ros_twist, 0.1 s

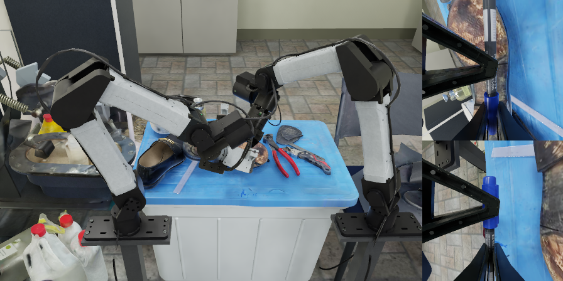R 180 31 102, -42 48 -77, 86 -8 -51, 8. L 177 77 107, 74 -17 -65, -60 27 -76, 12. Camera -613 120 702, 82 -2 -57, -2 -100 0

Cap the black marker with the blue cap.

right_twist: {linear: {x: -0.002, y: -0.010, z: 0.002}, angular: {x: 0.00, y: 0.00, z: 0.00}}
right_gripper: {position: 0.000}
left_twist: {linear: {x: -0.002, y: -0.034, z: -0.013}, angular: {x: 0.00, y: 0.00, z: 0.00}}
left_gripper: {position: 0.000}
